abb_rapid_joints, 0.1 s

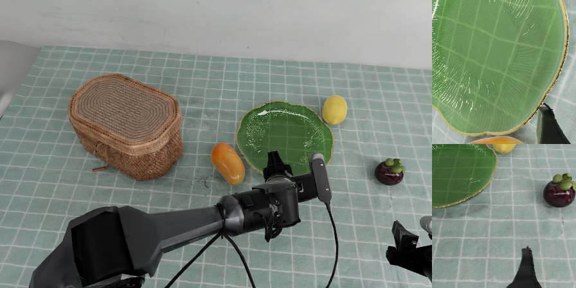R joints -23 33 -26 34 39 -42, 218 -309 194, 82 2 -57, 2 -100 1, 56. L joints -61 121 -95 39 47 -6, 343 -102 95, 60 -14 -78, -78 -28 -55, 31. Camera -14 3 739, 56 6 -82, 10 -99 0
T_ROB_R: MoveAbsJ [-22.6,33.5,-26.2,33.6,38.5,-41.6], vmax, fine, tool0;
T_ROB_R: g_MoveTo 55.9;
T_ROB_L: MoveAbsJ [-61.3,120.5,-95.4,39.1,47.4,-6.1], vmax, fine, tool0;
T_ROB_L: g_MoveTo 31.0;

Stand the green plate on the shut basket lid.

T_ROB_R: g_MoveTo 56.9;
T_ROB_L: MoveAbsJ [-64.1,126.5,-104.7,42.2,56.3,-3.5], vmax, fine, tool0;
T_ROB_L: g_MoveTo 30.4;
